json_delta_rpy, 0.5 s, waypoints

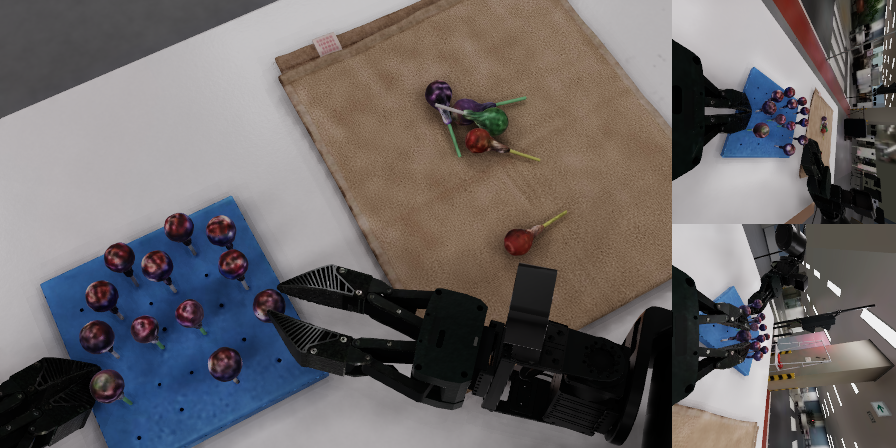R 456 -28 77, 70 71 -4, 70 -69 -17, 24. L 491 147 27, 28 -73 -62, -94 -34 -3, 0. Camera 236 38 745, 36 -19 -91, -46 -89 0

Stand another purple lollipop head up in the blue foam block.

{"right": {"position": {"x": 1.3, "y": -1.2, "z": -7.8}, "rotation": {"roll": -1.2, "pitch": 1.1, "yaw": -0.3}, "grip": 0.00}, "left": {"position": {"x": -7.6, "y": 6.3, "z": -16.5}, "rotation": {"roll": 1.4, "pitch": 1.8, "yaw": 0.5}}}
